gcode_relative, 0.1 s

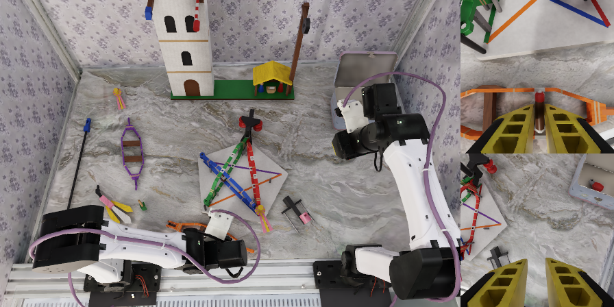R 275 -278 216, 40 11 -91, 29 -96 0, 18. L 95 48 24, 49 -18 -85, -34 -94 1, 9. Camera -152 2 953, 49 1 -87, -1 -100 -2

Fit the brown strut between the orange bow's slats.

T1 G91 G1 X0.0 Y0.0 Z0.0 A0.0 B0.0 C0.0 S17.7
T2 G91 G1 X-1.0 Y0.1 Z-0.3 A0.0 B0.0 C0.0 S0.0
